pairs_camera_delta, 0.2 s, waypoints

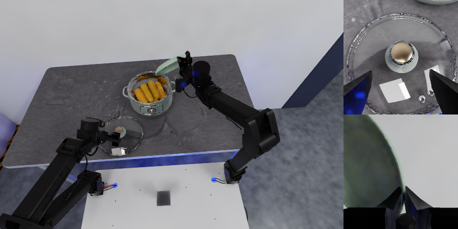R 33 -250 809, -47 -72 51, -5 -55 -83, 4. L -286 93 847, 18 -9 98, 97 18 -16, 72. Camera 860, -3 -55 -83

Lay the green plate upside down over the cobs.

R: position x=-35 y=+6 z=+2 rotation rx=-0.6 ry=+1.1 rz=+1.0 grip=-4 | L: position x=+0 y=+0 z=+0 rotation rx=-0.2 ry=-0.2 rz=+0.2 grip=+1
